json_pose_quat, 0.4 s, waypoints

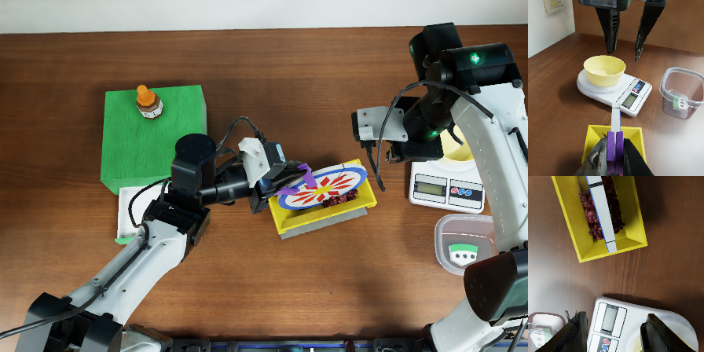R 333 -175 217, 2 17 -99, 100 2 3, 30. L 297 -9 222, 26 -95 -19, -96 -28 6, 12. Camera 28 40 906, 35 1 -94, -1 -100 -1
{"right": {"position": [0.333, -0.175, 0.217], "rotation": [0.050, -0.696, -0.713, -0.067], "gripper": 0.030}, "left": {"position": [0.297, -0.009, 0.222], "rotation": [0.400, 0.629, -0.448, 0.493], "gripper": 0.012}}

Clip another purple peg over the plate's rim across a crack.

{"left": {"position": [0.299, -0.010, 0.225], "rotation": [0.400, 0.628, -0.448, 0.495], "gripper": 0.007}}
